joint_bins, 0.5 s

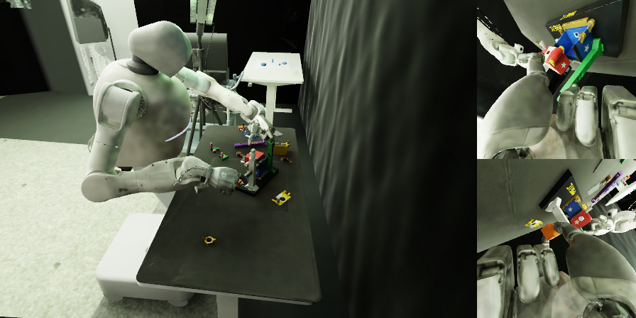R joints -8 -26 86 120 -130 14 -21, 403 -170 116, 36 54 -76, -85 53 -2, 17, tips -48 -82 193, -47 -107 193, -28 -80 96, -7 -84 89, 10 -90 78. L joints 56 -44 25 75 -90 11 21, 488 105 136, -17 -69 -71, 97 -24 -1, 92, tips -56 43 197, -57 151 197, -25 77 97, -6 79 93, 13 85 83. Camera 473 -1095 816, -6 84 -53, 100 7 0

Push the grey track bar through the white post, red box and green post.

133 130 124 126 126 129 125 0 128 128 128 128 128 128 128 128 128 128 128 128 128 128 128 128 128 128 128 128 128 128 245 128 128 128 128 128 128 128 128 128 128 128 128 128 128 128
